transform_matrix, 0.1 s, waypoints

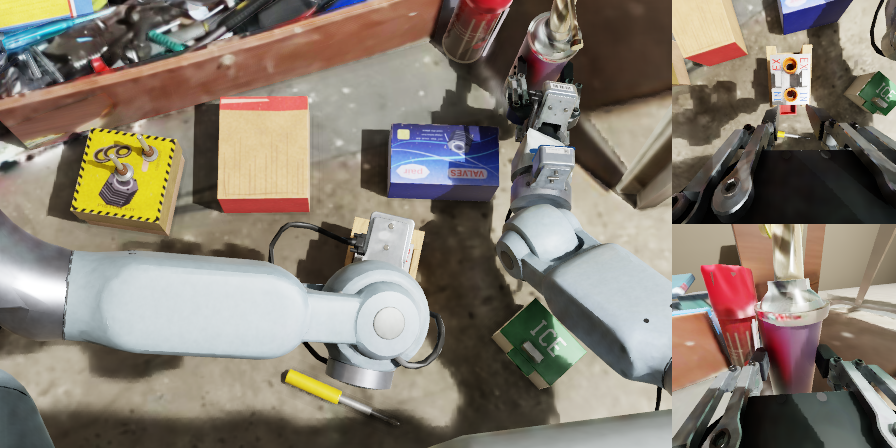R 597 -284 118, 95 -25 -20, -26 -97 0, 51. L 279 -1 181, 22 -8 -97, -34 -94 0, 37. Camera 110 67 1177, 26 -3 -97, -13 -99 0
right matrix: 0.190 -0.256 0.948 0.597 -0.051 -0.967 -0.251 -0.284 0.981 0.000 -0.196 0.118; gripper: 0.051
left matrix: 0.916 -0.338 0.218 0.279 -0.329 -0.941 -0.078 -0.001 0.232 0.000 -0.973 0.181; gripper: 0.037

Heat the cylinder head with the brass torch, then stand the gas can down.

right matrix: 0.189 -0.242 0.952 0.599 -0.047 -0.970 -0.237 -0.284 0.981 0.000 -0.195 0.119; gripper: 0.011
left matrix: 0.917 -0.337 0.212 0.279 -0.326 -0.942 -0.085 -0.002 0.228 0.009 -0.974 0.181; gripper: 0.038
